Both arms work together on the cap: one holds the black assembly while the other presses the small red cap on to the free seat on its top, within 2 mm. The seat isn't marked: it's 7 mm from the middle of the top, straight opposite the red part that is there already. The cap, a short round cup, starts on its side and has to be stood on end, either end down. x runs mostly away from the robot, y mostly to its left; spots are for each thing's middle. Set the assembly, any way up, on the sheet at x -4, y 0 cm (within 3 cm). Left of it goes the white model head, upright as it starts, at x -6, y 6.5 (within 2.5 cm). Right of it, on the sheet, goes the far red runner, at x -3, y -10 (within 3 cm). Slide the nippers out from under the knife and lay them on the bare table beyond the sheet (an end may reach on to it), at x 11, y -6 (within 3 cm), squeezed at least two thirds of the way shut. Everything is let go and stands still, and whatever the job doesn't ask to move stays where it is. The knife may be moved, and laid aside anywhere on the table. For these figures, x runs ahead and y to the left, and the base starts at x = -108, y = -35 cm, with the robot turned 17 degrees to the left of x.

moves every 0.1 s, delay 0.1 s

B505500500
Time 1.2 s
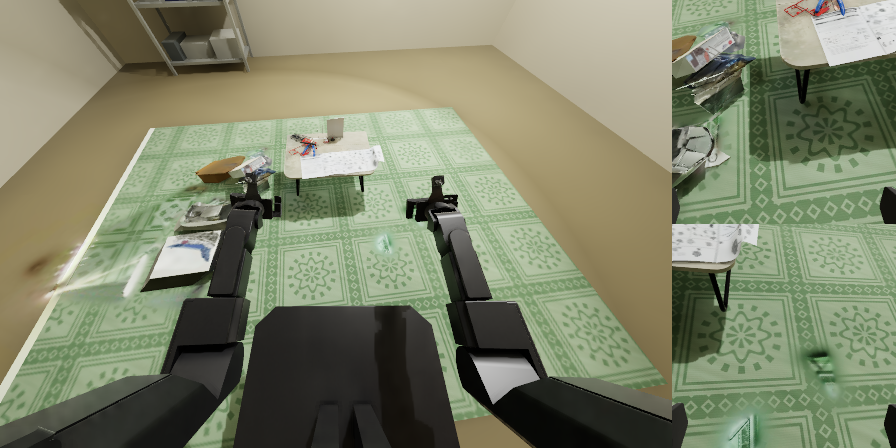C560 R574631348509553584599484500099e580609231 L436631350491553584599514501099e431609232

R500498502 L501502498 B510500500
R500498502 L500502498 B515501500
R500498502 L500502498 B518501500
R500498501 L501502498 B520501500
L501502498 B520501500
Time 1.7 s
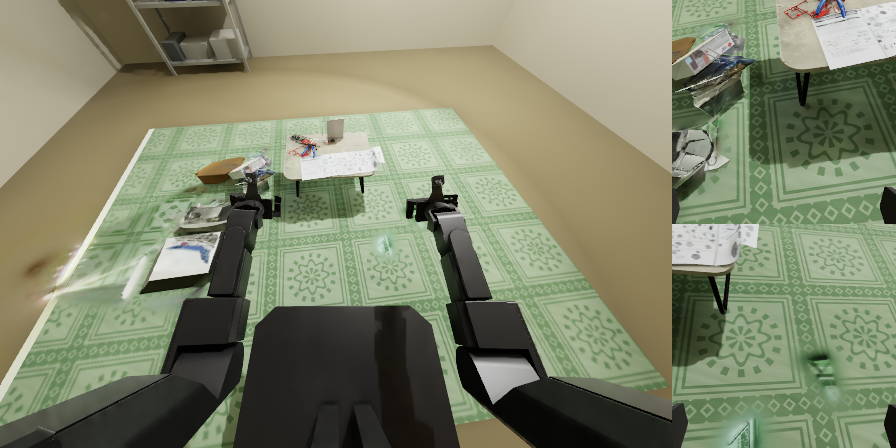C560 R575628351508553584599484500099e582605233 L438627352491553584599514501099e433605234

B520501500
B520501500
B520502501
B520502501
B520502500
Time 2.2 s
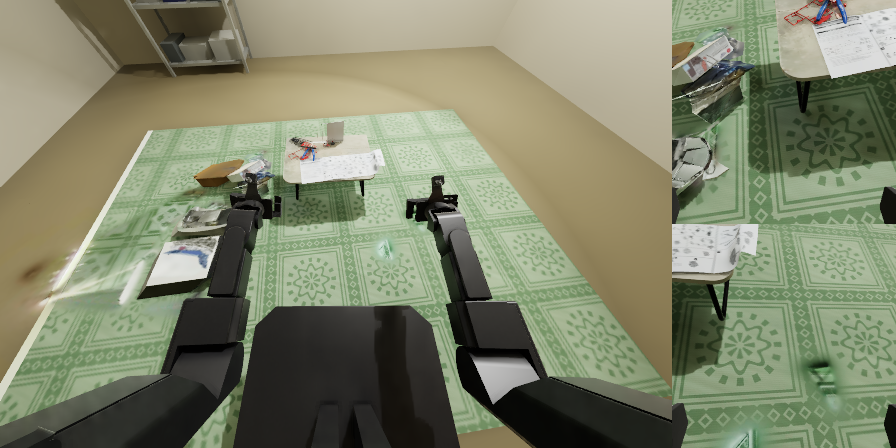C560 R575627351509553584599484500099e580604233 L437626353492553585599514501099e432604235

B520502500
B520502500
B520502500
B520502500
B520502500
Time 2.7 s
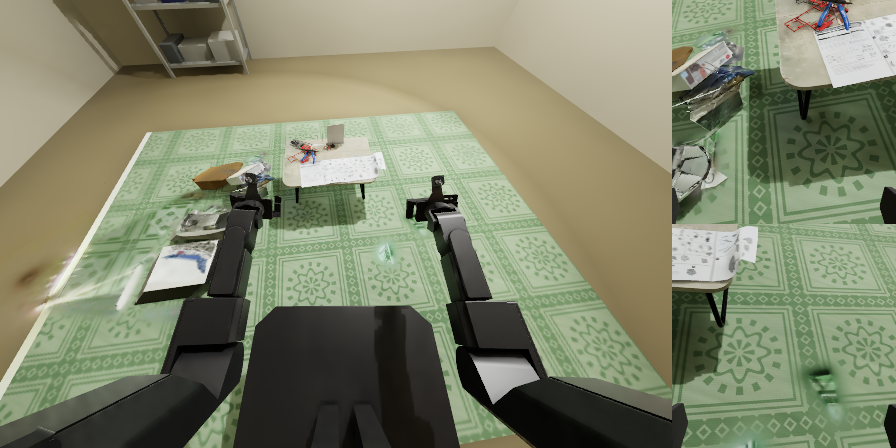C560 R575628349508553584599484501099e583605232 L438628350491553584599514502099e434605232

B520502500
B520502500
B520502500
B520502500
B520502500
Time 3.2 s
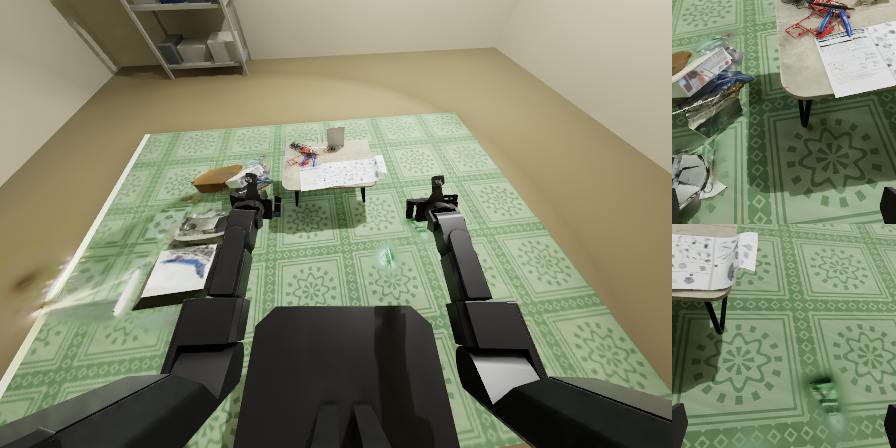C560 R574628352509553584599484500099e581606234 L437628354491553584599514501099e432606236

B520502500
B520501500
B520501500
B520502501
B520502501
